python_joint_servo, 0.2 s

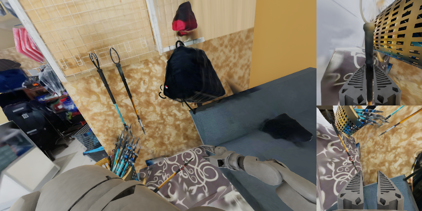R joints -42 -18 -34 -97 -48 13 40, 506 170 543, 41 78 -48, 57 19 80, 59. L joints 97 12 -14 -95 -148 -27 5, 150 555 251, 39 45 -81, 37 73 58, 25. Base. Head 35 27. Camera 15 45 1152, 72 58 -38, 51 -82 -26
right.servo_j([-0.728, -0.308, -0.598, -1.689, -0.836, 0.222, 0.696])
right.gripper.move(0.059)
left.servo_j([1.688, 0.216, -0.246, -1.653, -2.585, -0.468, 0.093])
left.gripper.move(0.025)
base.move(0.000, 0.000, 0.000)
head.move(0.612, 0.478)

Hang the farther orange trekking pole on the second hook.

right.gripper.move(0.060)
left.servo_j([1.875, 0.113, -0.428, -1.705, -2.594, -0.285, 0.001])
left.gripper.move(0.000)
